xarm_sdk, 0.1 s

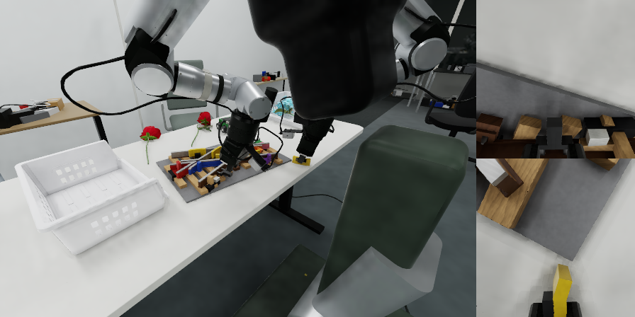R 73 -210 25, 23 10 -97, 36 -93 -1, 16. L 178 71 71, 27 6 -96, -23 97 0, 22. Camera -295 509 447, 62 -62 -48, -70 -71 0
right.set_servo_cartesian([73.4, -210.0, 25.2, -179.6, -14.5, 20.7])
right.set_gripper_position(147)
left.set_servo_cartesian([177.9, 71.3, 71.2, 179.9, 16.0, -166.8])
left.set_gripper_position(204)

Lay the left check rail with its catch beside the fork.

right.set_servo_cartesian([73.9, -209.4, 29.6, -179.6, -14.5, 20.7])
right.set_gripper_position(39)
left.set_servo_cartesian([177.9, 71.2, 71.2, 179.9, 16.0, -166.8])
left.set_gripper_position(198)
